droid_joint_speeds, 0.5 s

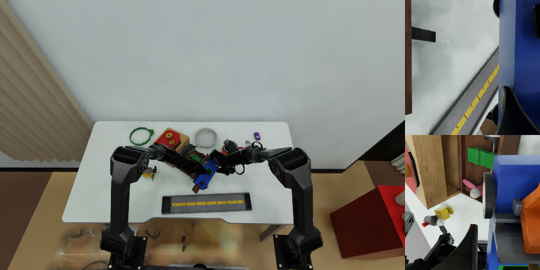R joints 23 123 -63 82 30 -25, 362 -23 132, 20 64 -74, -40 -64 -66, 79. L joints -15 128 -67 -75 55 68, 322 30 141, -10 -79 -60, -35 -54 77, 23. Camera -110 18 1065, 57 1 -82, 0 -100 -1

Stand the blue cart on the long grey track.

[0.00, 0.00, -0.01, 0.00, 0.00, 0.01, 0.81, 0.00, 0.01, 0.00, 0.01, 0.01, -0.01, 1.00]
